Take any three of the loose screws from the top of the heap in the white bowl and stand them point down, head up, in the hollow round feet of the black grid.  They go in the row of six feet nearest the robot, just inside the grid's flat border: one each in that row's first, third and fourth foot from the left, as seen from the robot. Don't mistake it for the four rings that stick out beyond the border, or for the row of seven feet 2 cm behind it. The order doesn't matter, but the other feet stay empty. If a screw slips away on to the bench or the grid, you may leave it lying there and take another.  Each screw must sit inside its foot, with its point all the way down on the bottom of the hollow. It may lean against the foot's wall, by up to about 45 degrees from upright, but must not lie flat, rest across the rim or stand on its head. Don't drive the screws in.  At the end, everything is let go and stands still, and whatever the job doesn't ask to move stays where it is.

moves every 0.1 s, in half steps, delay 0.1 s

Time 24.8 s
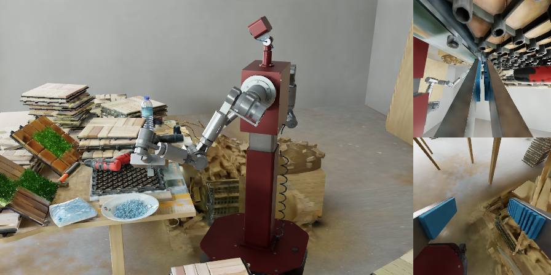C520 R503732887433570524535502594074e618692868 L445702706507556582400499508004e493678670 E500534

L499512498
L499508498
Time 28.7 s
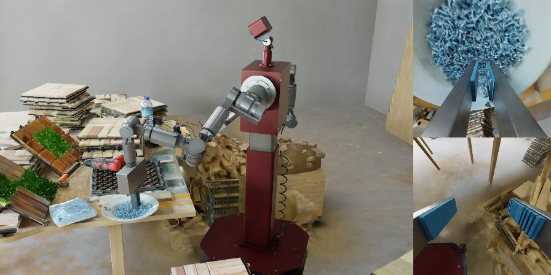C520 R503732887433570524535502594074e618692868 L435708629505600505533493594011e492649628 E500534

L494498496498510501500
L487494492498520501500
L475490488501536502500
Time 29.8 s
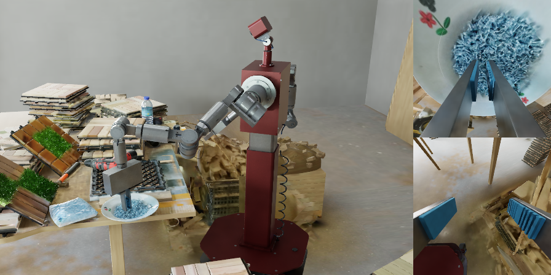C520 R503732887433570524535502594074e618692868 L426708625504600503567495574011e485641631 E500534

hold
L497506499
L497510497
L499516498
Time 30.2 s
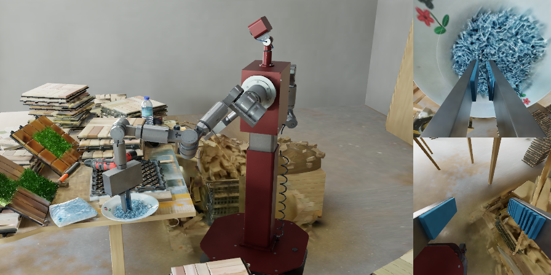C520 R503732887433570524535502594074e618692868 L426709624505600503567495574011e485641631 E500534

L497522499
L498518501
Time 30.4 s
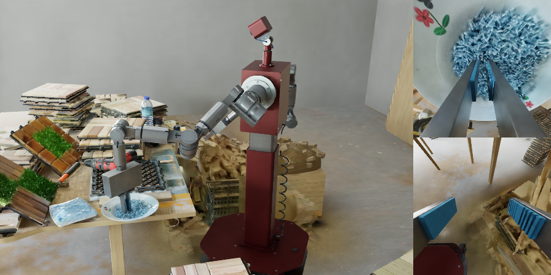C520 R503732887433570524535502594074e618692868 L426711624504600503568495574011e485642632 E500534

L501510502
L500504500
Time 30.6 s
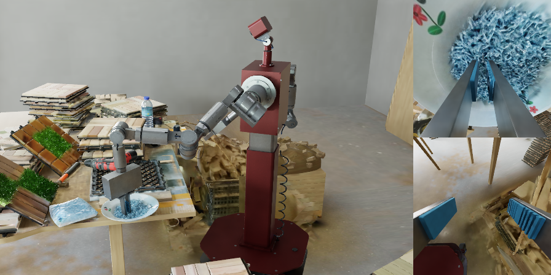C520 R503732887433570524535502594074e618692868 L426713624504600503568495574011e485642632 E500534

hold
hold
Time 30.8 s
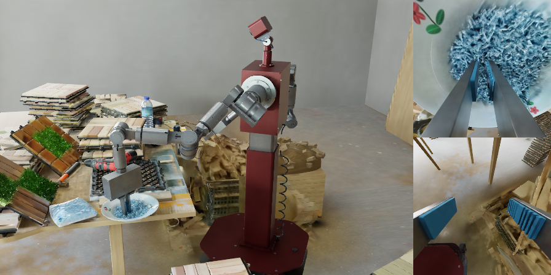C520 R503732887433570524535502594074e618692868 L426713624504600503568495574010e485642632 E500534

hold
L500502500500502500490
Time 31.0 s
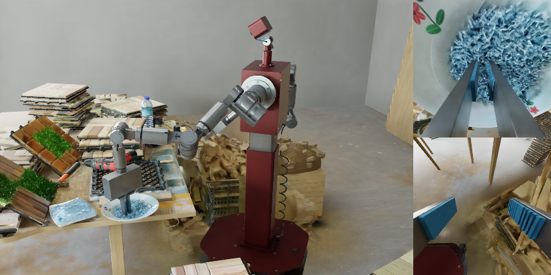C520 R503732887432570524535502594074e618692868 L426713624504600503567495574010e485642632 E500534

L500502500500502500490
hold
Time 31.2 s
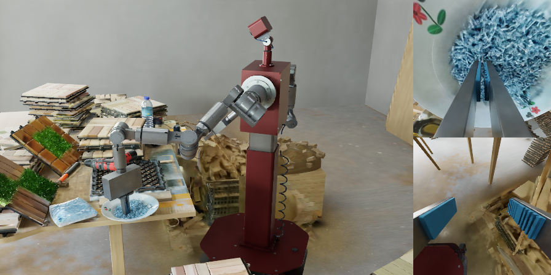C520 R503732887432570524535502594074e618692868 L425713624504600502568495573004e485642632 E500534

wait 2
L500490500
L500478500
L505462509502492499497
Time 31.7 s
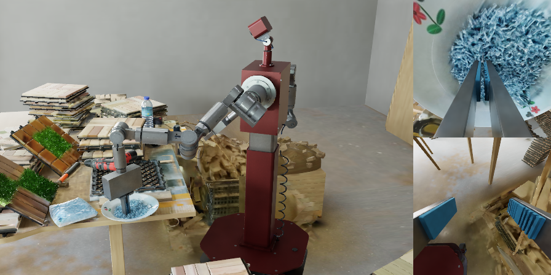C520 R503732887432570524535502594074e618692868 L426712624504600502568495573004e485642632 E500534

L506450517506484498497
L513460536513466493497
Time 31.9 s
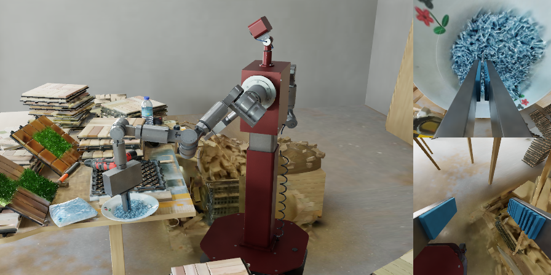C520 R503732887432570524535502594074e618692868 L426708625505600504565494576004e485641632 E500534

L519470555518448492497
L522478564522442490497
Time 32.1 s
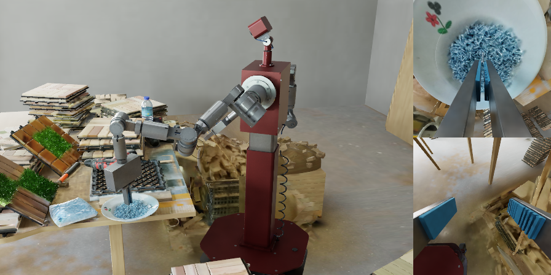C520 R503732887432570524535502594074e618692868 L428703629506599510551488585004e484640632 E500534

L524482570525438487497
L527484571523436481497
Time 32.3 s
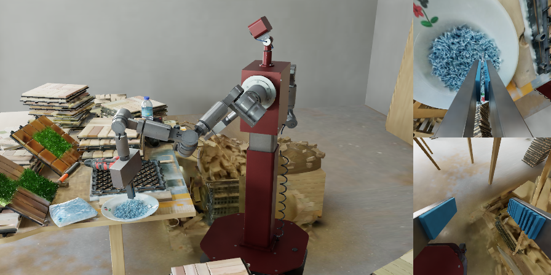C520 R503732887432570524535502594074e618692868 L430701637507598520529479593004e485643632 E500534

L527486571522438479497
L524486570524440477497
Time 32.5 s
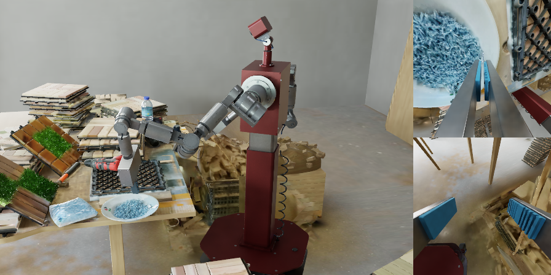C520 R503732887432570524535502594074e618692868 L433699645507595530503469595004e486646633 E500534

L524488570525440474497
L525490572524442471497
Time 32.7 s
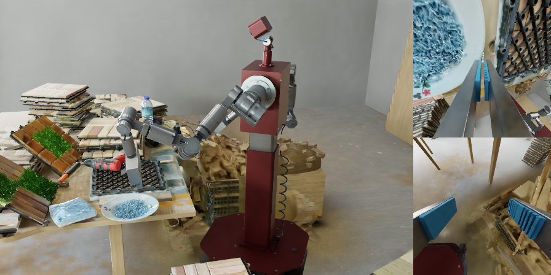C520 R503732887432570524535502594074e618692868 L436698653508591541478462590004e487651635 E500534

L527490571522446467497
L525490572524446464497
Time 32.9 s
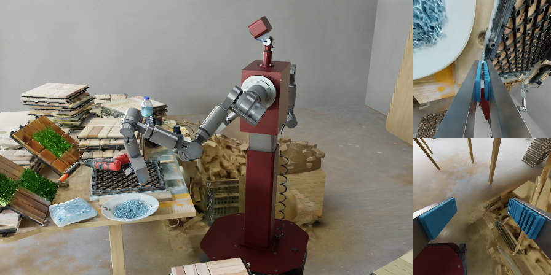C520 R503732887432570524535502594074e618692868 L438697660508586550453459578004e488656638 E500534

L524492570525446462497
L525492572523450458497
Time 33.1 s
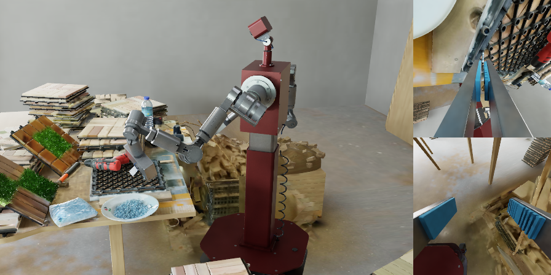C520 R503732887432570524535502594074e618692868 L441695668508580559432461562004e488661642 E500534

L525492572523452456497
L524494570522456454497
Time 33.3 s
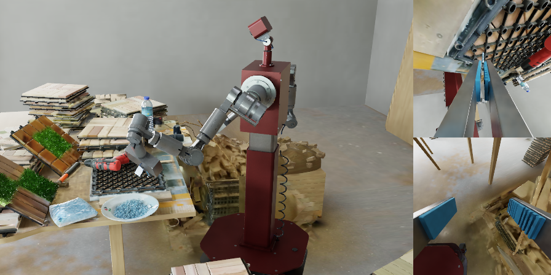C520 R503732887432570524535502594074e618692868 L444695676508573568416469544004e489665647 E500534

L526496569523458452497
L520504552520464459497
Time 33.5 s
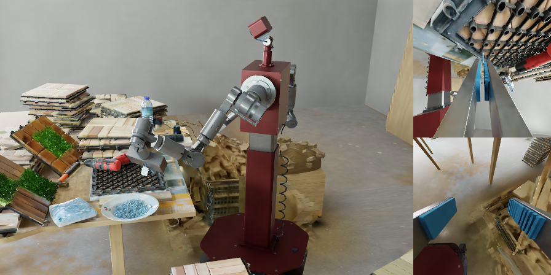C520 R503732887432570524535502594074e618692868 L446694684509565575405482526004e490670653 E500534

L515512537515472469497e531534515
L508522512509484482497e530522489
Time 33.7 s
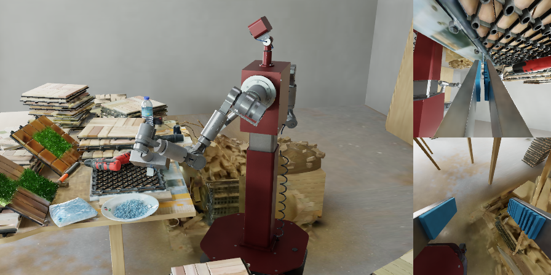C520 R503732887433570524535502594074e618692868 L449695689508559580401495513004e492673657 E500534

L504532488504496494497
L500526487
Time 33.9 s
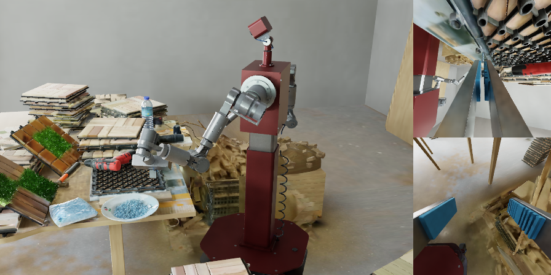C520 R503732887433570524535502594074e618692868 L449697690507556583400499510004e495676656 E500534

L499518490
L500508494
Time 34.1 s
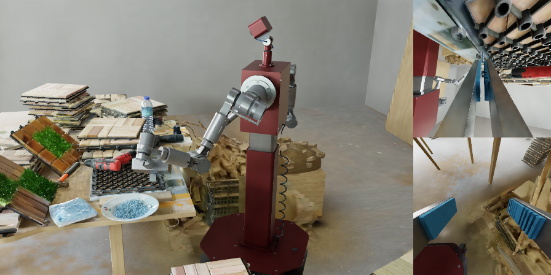C520 R503732887433570524535502594074e618692868 L449700688507555583400499509004e496676655 E500534

hold
hold
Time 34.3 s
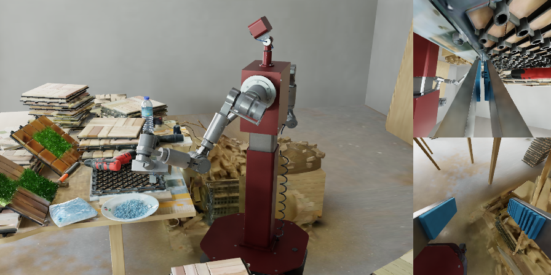C520 R503732887433570524535502594074e618692868 L449700688507555583400499509004e496676654 E500534

hold
L499506496497498499497
L499512490
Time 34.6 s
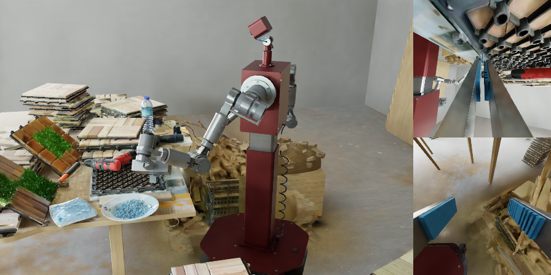C520 R503732887433570524535502594074e618692868 L449700688507556583400500509004e496676654 E500534

L499514490
L500514494
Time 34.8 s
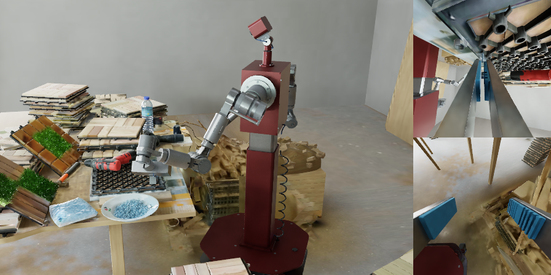C520 R503732887433570524535502594074e618692868 L449702687507556582400500508004e496676654 E500534

L499510498
L499508498
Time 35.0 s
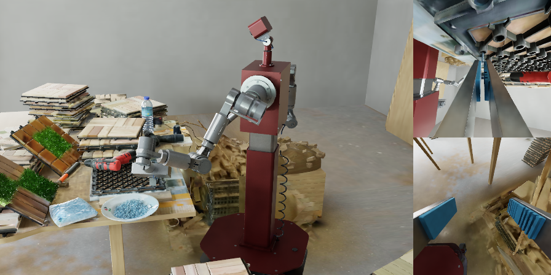C520 R503732887433570524535502594074e618692868 L449703686507556582400500508004e497676653 E500534

L499504498
hold
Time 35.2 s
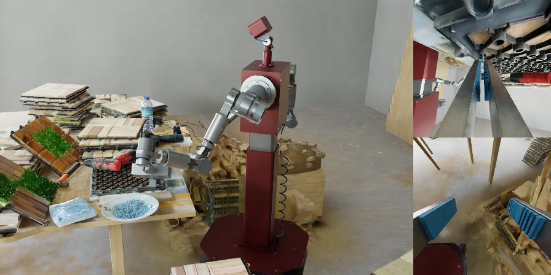C520 R503732887433570524535502594074e618692868 L449704686507556582400500508004e497676653 E500534

hold
hold
L500500500500498500514
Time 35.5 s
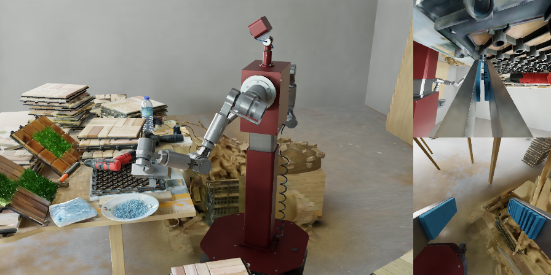C520 R503732887433570524535502594074e618692868 L449704686507556582400500508004e497676653 E500534

L500500500500498500507
hold
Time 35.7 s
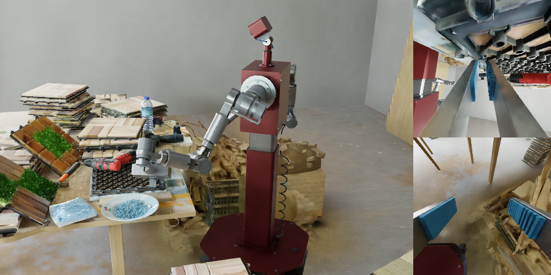C520 R503732887433570524535502594074e618692868 L449704686507556582400500508012e497676653 E500534

hold
hold
